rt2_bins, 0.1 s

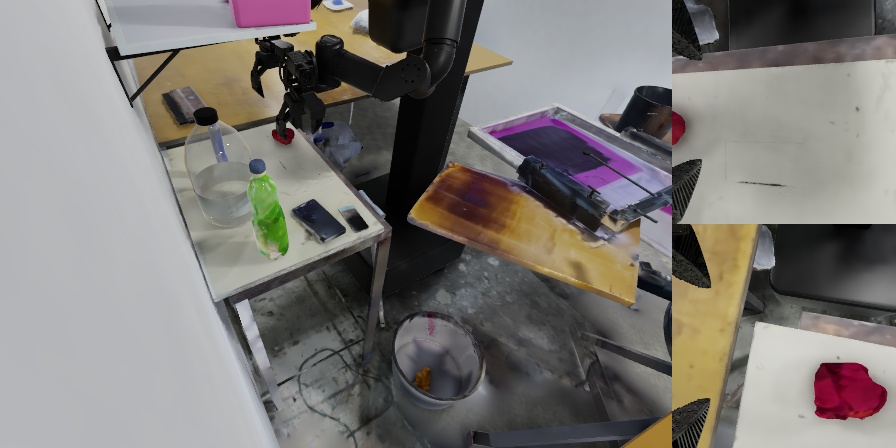R 325 -206 79, 2 6 -100, 98 18 3, 95. L 346 43 49, -1 -19 -98, 100 -2 0, 87. Camera 719 947 645, -34 -61 -71, -87 49 0

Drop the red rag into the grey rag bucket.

0 123 109 130 128 128 128 0 130 107 128 127 127 132 21
